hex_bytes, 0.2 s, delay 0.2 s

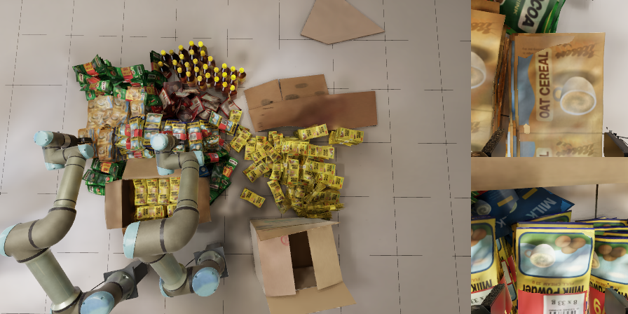R -345 1328 220, 1 99 17, -100 0 4, 88. L -932 1388 224, -2 100 9, -98 0 -18, 87. Camera 1550, 0 100 10, 100 0 0

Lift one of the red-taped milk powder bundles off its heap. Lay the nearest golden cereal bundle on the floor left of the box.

803803894800800800000800801896800800800005
